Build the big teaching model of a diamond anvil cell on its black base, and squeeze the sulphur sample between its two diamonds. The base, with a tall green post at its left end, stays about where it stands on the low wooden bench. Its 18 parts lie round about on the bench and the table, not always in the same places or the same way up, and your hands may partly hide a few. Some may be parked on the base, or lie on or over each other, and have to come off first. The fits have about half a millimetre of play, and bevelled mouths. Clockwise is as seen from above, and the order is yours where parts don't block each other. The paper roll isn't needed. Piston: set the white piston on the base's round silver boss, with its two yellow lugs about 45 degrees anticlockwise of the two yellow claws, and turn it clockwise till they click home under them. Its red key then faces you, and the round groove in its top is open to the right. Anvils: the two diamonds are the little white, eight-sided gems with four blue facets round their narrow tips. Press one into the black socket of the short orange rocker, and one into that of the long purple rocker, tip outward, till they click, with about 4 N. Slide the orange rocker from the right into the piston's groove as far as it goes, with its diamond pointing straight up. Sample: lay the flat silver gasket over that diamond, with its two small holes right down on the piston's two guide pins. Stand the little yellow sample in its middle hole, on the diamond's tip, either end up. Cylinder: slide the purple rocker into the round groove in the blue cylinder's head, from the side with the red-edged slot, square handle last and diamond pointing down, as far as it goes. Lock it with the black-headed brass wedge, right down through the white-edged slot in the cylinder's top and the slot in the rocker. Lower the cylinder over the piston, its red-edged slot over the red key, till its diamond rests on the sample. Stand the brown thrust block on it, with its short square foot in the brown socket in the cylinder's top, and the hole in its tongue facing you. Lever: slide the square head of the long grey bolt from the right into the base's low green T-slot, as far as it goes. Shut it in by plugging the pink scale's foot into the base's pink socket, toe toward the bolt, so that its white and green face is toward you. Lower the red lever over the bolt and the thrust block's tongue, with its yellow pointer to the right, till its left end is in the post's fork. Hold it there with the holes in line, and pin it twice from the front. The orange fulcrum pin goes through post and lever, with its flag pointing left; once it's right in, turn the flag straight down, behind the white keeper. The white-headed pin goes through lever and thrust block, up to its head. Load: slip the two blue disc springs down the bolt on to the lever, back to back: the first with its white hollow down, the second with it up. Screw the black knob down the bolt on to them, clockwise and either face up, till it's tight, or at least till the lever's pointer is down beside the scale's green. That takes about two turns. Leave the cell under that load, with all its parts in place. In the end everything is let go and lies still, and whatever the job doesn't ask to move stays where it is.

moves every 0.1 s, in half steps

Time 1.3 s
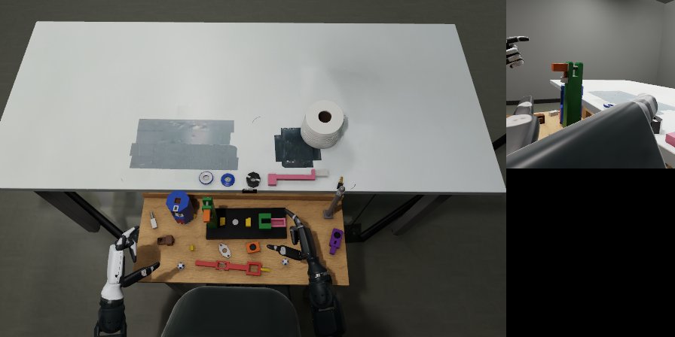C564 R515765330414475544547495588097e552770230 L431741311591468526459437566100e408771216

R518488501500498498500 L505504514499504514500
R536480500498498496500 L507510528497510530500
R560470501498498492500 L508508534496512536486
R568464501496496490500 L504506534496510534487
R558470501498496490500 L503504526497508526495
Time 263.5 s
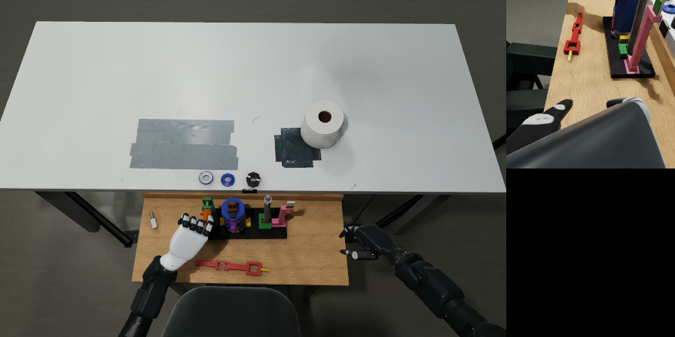C564 R563769318414551503503499600035e616708249 L468761337556543571562421499017e413774245

L498498502500502536490
L498498502500502538490
L498498502500500538490
L498498502500500536490
L498498502502502536490e449470530
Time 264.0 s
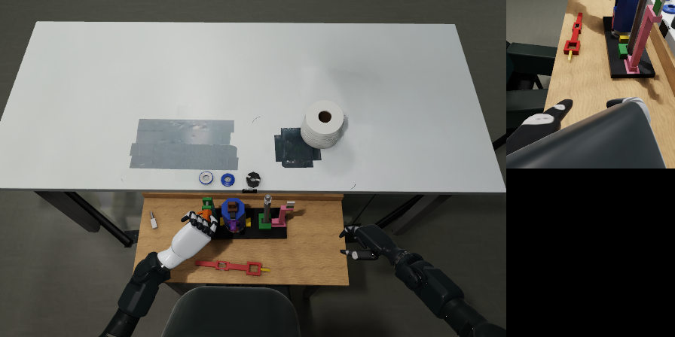C564 R563769318414551503503499600035e616708249 L466762337539560570584446500017e403769249

L498498502502502538490e444464537
L498498502502502540490
L498498502500502538490
L498498502500500538490
L500498502502500538490e450446552
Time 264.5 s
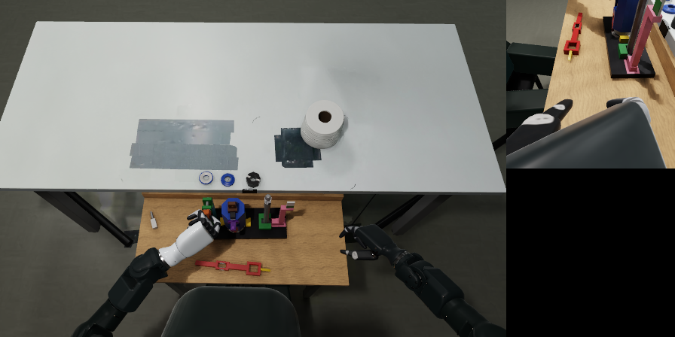C564 R563769318414551503503499600035e616708249 L465762337520569570596472500017e394763255

L500498502501502522490e458456540
L498498502500504510490
L498496504
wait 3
L496504500
L494508500500498502490
L496510494
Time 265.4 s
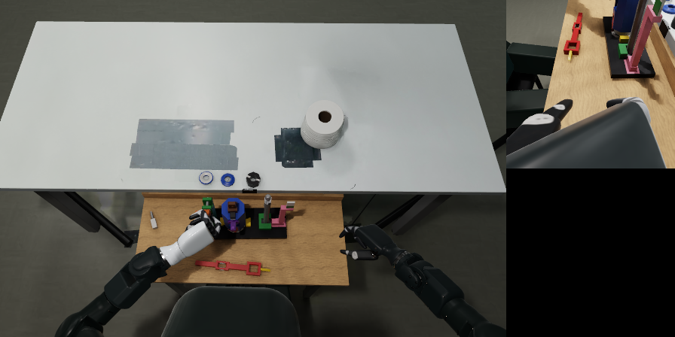C564 R563769318414551503503499600035e616708249 L464762337514570570598482499017e388757260

L497508488e474476505
L499506484e470472507
L497508482
L500500500500500500490
L500500500
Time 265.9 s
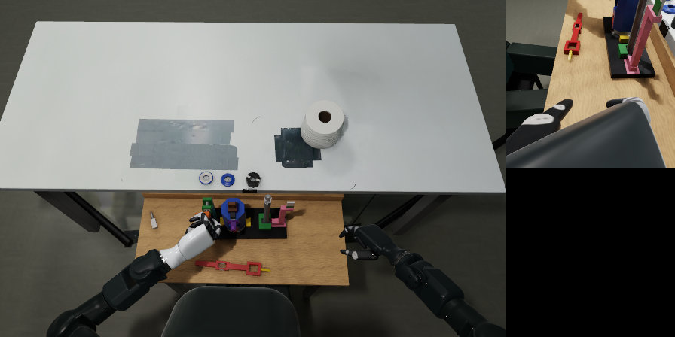C564 R563769318414551503503499600035e616708249 L464762335513570571598483499017e385754261

hold
L498502498
hold
L500502492
L499504486
L499504482
L499506480e484488497
L499506480e482484499
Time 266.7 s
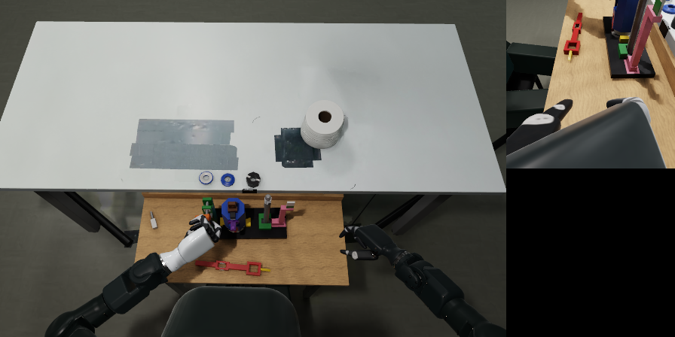C564 R563769318414551503503499600035e616708249 L464762333513569571598481500017e384753261

L497508482
L499506484
L499504482
L497506480
L497506478
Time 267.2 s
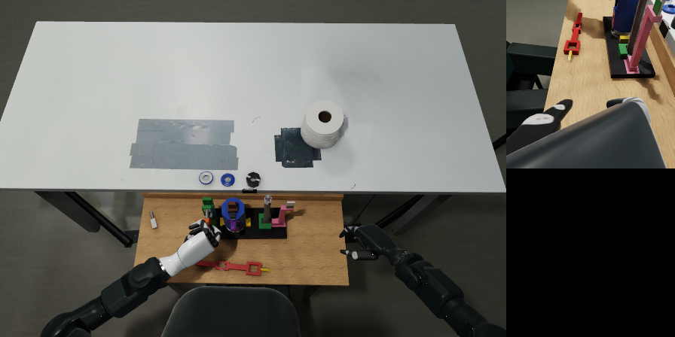C564 R563769318414551503503499600035e616708249 L464762330513569571598482499017e383752260

L499506478
L497506484e490492496
L497506484e490490496
L499506482
L499504482
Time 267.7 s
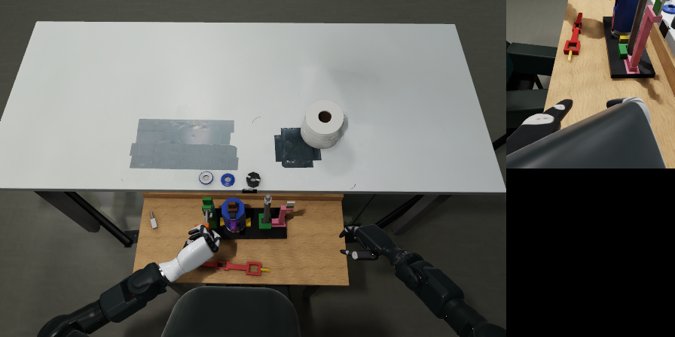C564 R563769318414551503503499600035e616708249 L464763327513570571598482500017e381751258

L499502480
L499500480
L499500484
L500500492
L500498496
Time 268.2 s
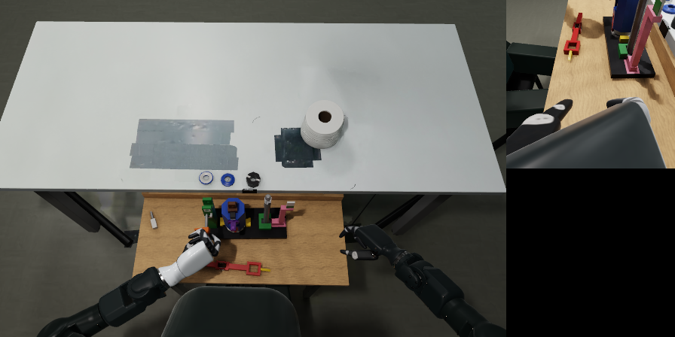C564 R563769318414551503503499600035e616708249 L464763324513570570598483500017e381751257

L500498496
L500498496
L500498496
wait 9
R478502495500500496500
R456504490
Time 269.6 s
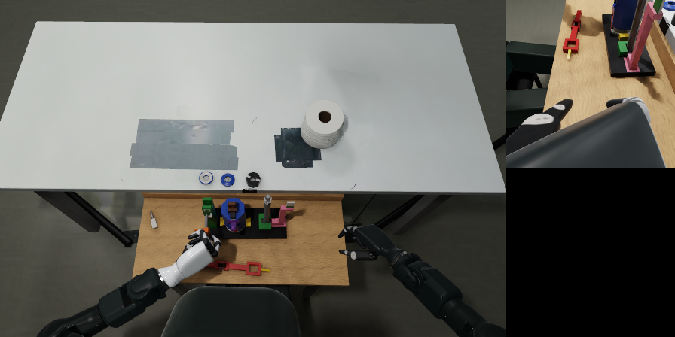C564 R561770318415553504504499600035e616709249 L464763324513570570598482500017e380752256

R431502483500500496528
R423504481500502494528
R423504479500500496516
R423506481500498496505
R421508484500500496500
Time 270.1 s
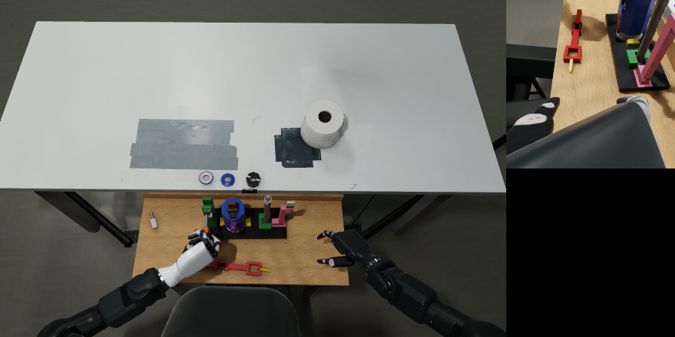C564 R545772315419559506507500600060e614713251 L464763324513570570598482500017e380752256

R415506484500500496500
R411510482500498496500
R413514482
R439508487500498500500e441644433
R443512489500502496500e384718379
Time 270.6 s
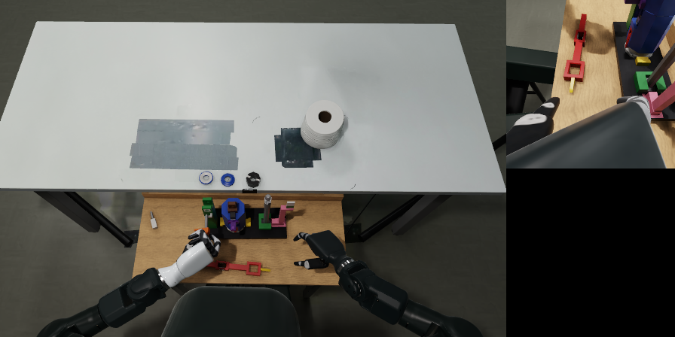C564 R530772314422563505503496600060e608725254 L464763324513570570598482500017e380752256

R441542469492512500500e361710382
R419572444482514505500
R399564446484508509500
R404548464492504506500
R419542482496504502500e401562472
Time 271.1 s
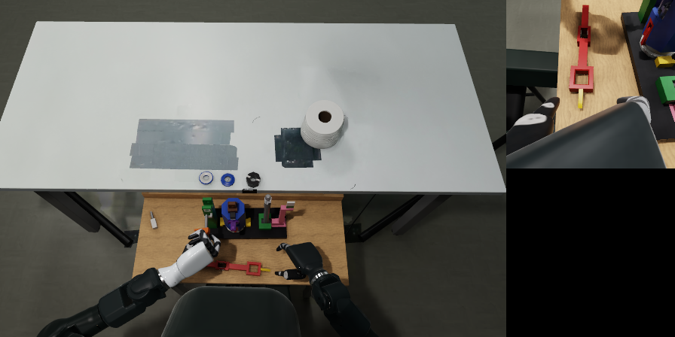C564 R515782309427568510510497599060e580759237 L464763324513570570598482500017e380752256

R431544483
R449532486494502502500
R465530490e441526475
R474530493500500498500e439526471
R473534487
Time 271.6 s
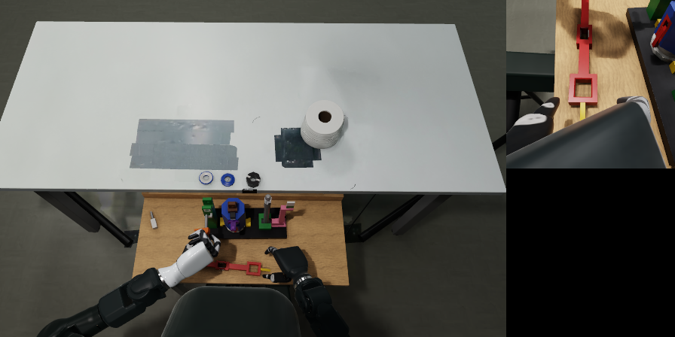C564 R508789308429569511512497599060e567766233 L464763324513570570598482500017e380752256

R475530487496502500500
R486522493e455514478
R488516495e451514476
R486518495
R488520495
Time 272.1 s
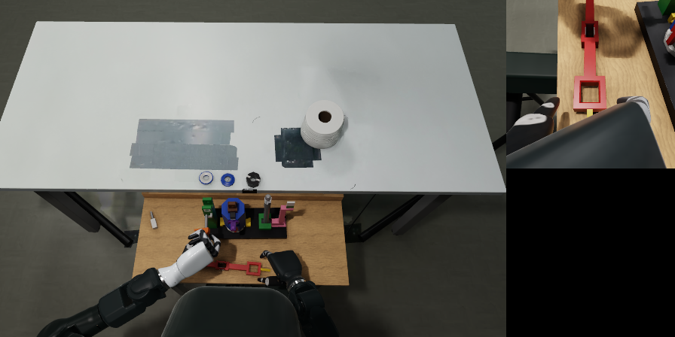C564 R504794306429570510512498599060e558769228 L464763324513570570598482500017e380752256

R492518498e463508484
R494516498e459508482
R492512494
R492508494
hold
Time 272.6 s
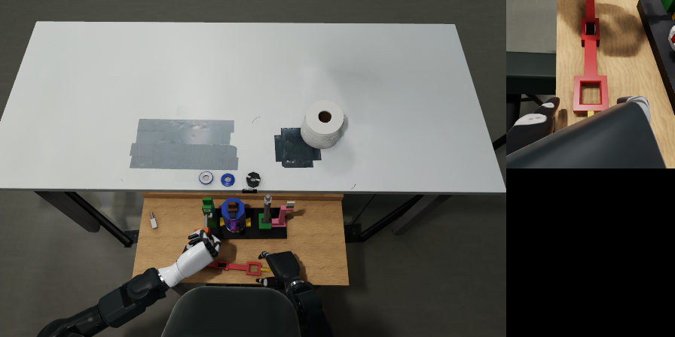C564 R503796306429569510512499599060e553770226 L464763324513570570598482500017e380752256

hold
hold
R498510500
R496514500
R496512498
R496512498e480502493
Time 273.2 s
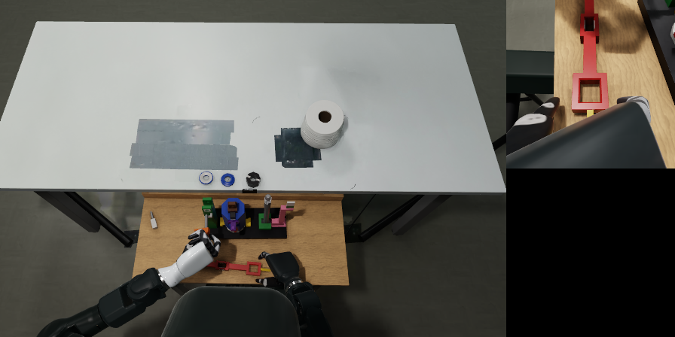C564 R503798306429570510512499599060e552770226 L464763324513570570598482500017e380752256

R496514500e476504493
R494516500
R494516498
R498510500
R498506498
